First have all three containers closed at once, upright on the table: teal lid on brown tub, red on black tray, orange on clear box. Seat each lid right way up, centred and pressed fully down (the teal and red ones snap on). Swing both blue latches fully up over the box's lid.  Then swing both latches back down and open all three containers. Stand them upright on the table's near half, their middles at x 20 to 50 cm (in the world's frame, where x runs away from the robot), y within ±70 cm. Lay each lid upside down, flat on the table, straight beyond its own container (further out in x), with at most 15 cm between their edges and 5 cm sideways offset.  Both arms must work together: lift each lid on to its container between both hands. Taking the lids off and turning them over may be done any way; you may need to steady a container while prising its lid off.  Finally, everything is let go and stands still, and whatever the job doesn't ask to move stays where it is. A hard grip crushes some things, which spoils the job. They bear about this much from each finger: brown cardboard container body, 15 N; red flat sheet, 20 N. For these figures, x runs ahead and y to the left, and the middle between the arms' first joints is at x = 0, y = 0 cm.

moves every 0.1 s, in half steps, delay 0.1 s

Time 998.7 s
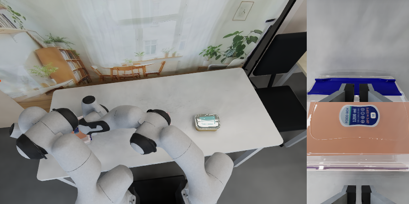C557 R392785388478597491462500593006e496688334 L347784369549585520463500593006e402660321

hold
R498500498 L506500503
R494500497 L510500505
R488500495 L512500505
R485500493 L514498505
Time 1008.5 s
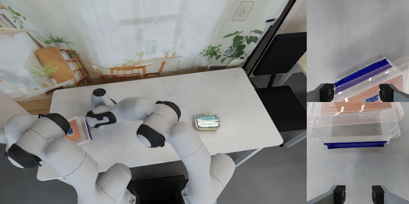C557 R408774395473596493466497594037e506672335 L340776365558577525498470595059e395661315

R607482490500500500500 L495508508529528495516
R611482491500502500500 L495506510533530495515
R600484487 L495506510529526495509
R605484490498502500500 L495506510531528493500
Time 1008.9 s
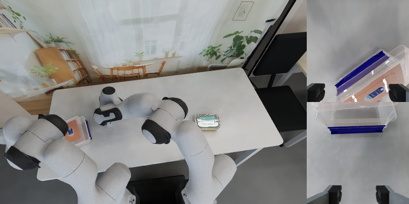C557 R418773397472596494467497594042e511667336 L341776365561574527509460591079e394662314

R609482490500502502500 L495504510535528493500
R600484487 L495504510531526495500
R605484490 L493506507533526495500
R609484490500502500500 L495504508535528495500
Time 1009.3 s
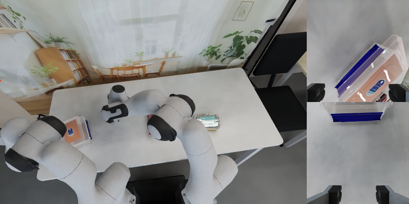C557 R431773401470595494469496595042e518661337 L342776366565570529522446582078e392663312

R598484487 L495504510533524495500
R602484488e563450488 L495504510535524495500
R606484488500502502500e565450488 L495504510537526495500
R596484485 L493504507533522495500
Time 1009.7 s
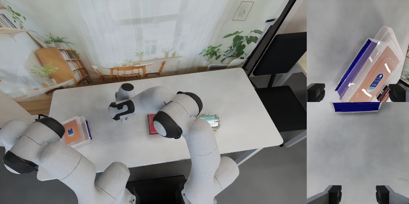C557 R443772404469595495471496595042e524657338 L343776366569566530531436570078e391664311

R604486488 L493502507535524495500
R608486488500500500500 L493502507537524495500
R594486485 L493502507535522495500
R596486485500502500500 L493502507535522495500
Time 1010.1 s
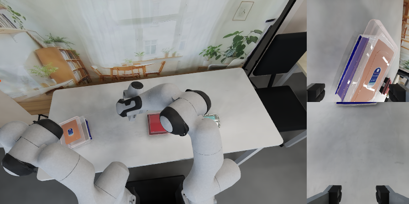C557 R453772407468595495472495596042e530655339 L344776367572562532538427558078e389665310

R594486485 L493502507535522495500
R590486483 L493502509535520495500
R570488479 L491502507527514495500
R561488476500500500500 L489502507525512494500
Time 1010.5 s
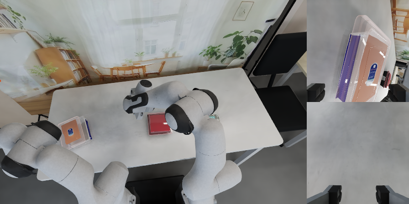C557 R466771410467594496473495596042e536652339 L346775367575558533544420541078e387667309

R553490473 L489502505522512496500
R551490475 L489502505520510496500
R551490475 L489502505518510496500
R547490474 L489500505517508494500
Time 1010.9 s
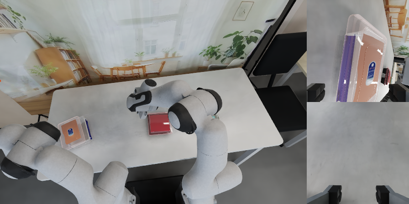C557 R471771411465594496473494596042e538651338 L346775368576555534546417532078e386667308

R543490474500500498500 L489500505517508494500
R541490474 L487500505515506495500
R541490474 L487502505515506495500
R539490474 L488502503515506495500
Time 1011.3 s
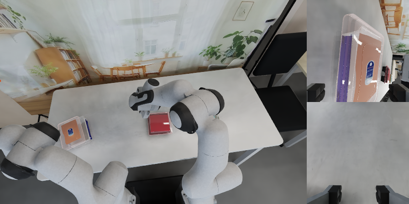C557 R474771412465594496474494596042e540650338 L347775368577554534547416527078e386668308

R533492471 L488502503513506495500
R527492470 L488502503511504493500
R523492468 L488502503509502493500
R521492468 L488502503507502495500
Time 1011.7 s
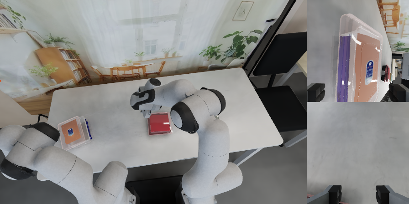C557 R476771412465594496474494596042e541650338 L347775368578553534547415524078e385668308

R521492468 L488502503507502495500
R521492470 L488502503507502495500
R521492472 L490502501
R516496477 L494502501
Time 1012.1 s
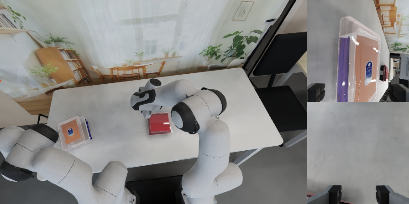C557 R477770411465594496474494596042e541649337 L346775368579551535546414522078e384670307

R509500485
R505502492
R500504498
R498504504 L502498498
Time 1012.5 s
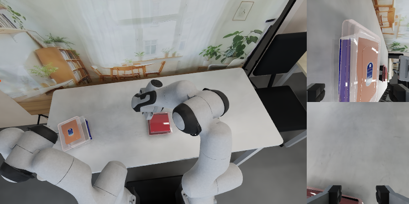C557 R479769408466594496473494596042e542647335 L345776369579549536545413520078e383672306

R495504506 L502498496
R495502506 L502498496
R495502506 L502498496
R495504506 L502498496
R495502506 L502498496
R495504506 L502498496
R495504506 L502498496
R496504504 L502498496
R498504504 L502498498
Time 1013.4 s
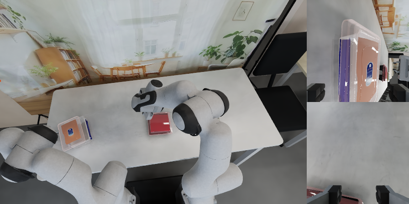C557 R479769408466594496473494596042e542647335 L345776369579549536545413520078e383672307

R498504502
R498504502
hold
hold
